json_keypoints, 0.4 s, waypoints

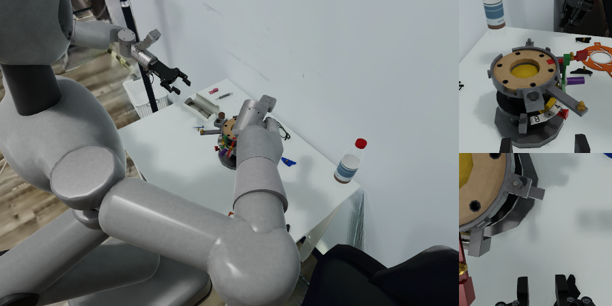R 427 -168 177, 30 24 -92, 48 -88 -7, 21. L 397 172 246, 28 -91 -31, -96 -30 -1, 50. Camera 21 -565 878, 39 49 -78, 78 -63 0
{"right": {"points": [390.6, -197.5, 287.3, 417.2, -150.3, 178.2, 436.9, -186.4, 175.2]}, "left": {"points": [363.2, 280.8, 283.2, 363.9, 161.4, 246.0, 430.5, 182.1, 246.5]}}

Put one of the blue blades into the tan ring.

{"right": {"points": [474.4, -259.9, 219.2, 518.0, -207.2, 118.4, 530.6, -246.9, 111.9]}, "left": {"points": [363.2, 280.7, 283.3, 363.7, 161.3, 246.1, 430.8, 182.1, 246.5]}}
